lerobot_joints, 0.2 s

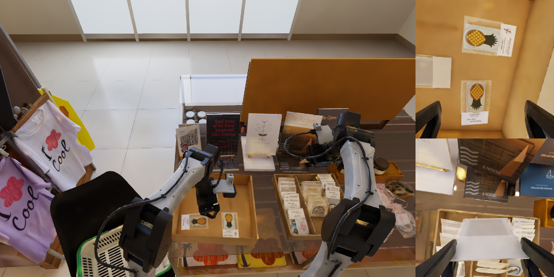R joints -23 111 113 -66 -9 -27, 437 -383 223, 46 -2 -89, 10 -99 7, 60. L joints -28 112 97 -76 16 55, 301 16 128, -15 -23 -96, -98 -9 17, 84. Camera -51 53 876, 67 -4 -74, -4 -100 2
{"right_j1.pos": -22.6, "right_j2.pos": 111.0, "right_j3.pos": 112.7, "right_j4.pos": -65.8, "right_j5.pos": -9.1, "right_j6.pos": -27.3, "right_grip.pos": 61, "left_j1.pos": -28.3, "left_j2.pos": 112.4, "left_j3.pos": 96.9, "left_j4.pos": -75.9, "left_j5.pos": 15.6, "left_j6.pos": 55.5, "left_grip.pos": 86}

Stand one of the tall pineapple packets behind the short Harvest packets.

{"right_j1.pos": -25.5, "right_j2.pos": 121.1, "right_j3.pos": 124.9, "right_j4.pos": -74.3, "right_j5.pos": -9.1, "right_j6.pos": -24.2, "right_grip.pos": 54, "left_j1.pos": -26.6, "left_j2.pos": 107.4, "left_j3.pos": 87.1, "left_j4.pos": -68.4, "left_j5.pos": 6.4, "left_j6.pos": 61.0, "left_grip.pos": 86}
